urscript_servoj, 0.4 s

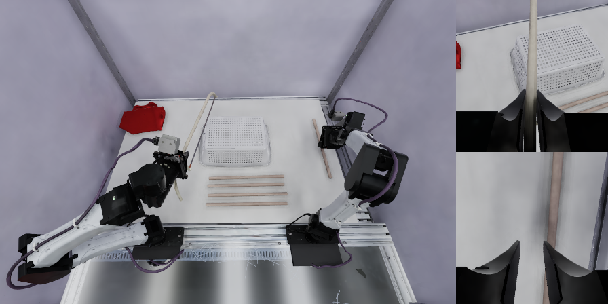R joints -23 100 63 -20 -17 -18, 387 -424 72, 60 6 -80, 2 -100 -6, 26. L joints -62 38 48 -25 -45 -9, 207 159 316, 94 -29 -18, -29 -96 0, 10. Camera -114 14 860, 51 1 -86, -1 -100 -2
servoj([-0.4019, 1.7439, 1.1006, -0.3557, -0.2925, -0.3172]) # right
rq_move(177) # right
servoj([-1.0834, 0.6630, 0.8456, -0.4309, -0.7796, -0.1559]) # left
rq_move(223) # left

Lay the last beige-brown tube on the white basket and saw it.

servoj([-0.4323, 1.7755, 1.0984, -0.1840, -0.2792, -0.3132]) # right
rq_move(174) # right
rq_move(255) # left
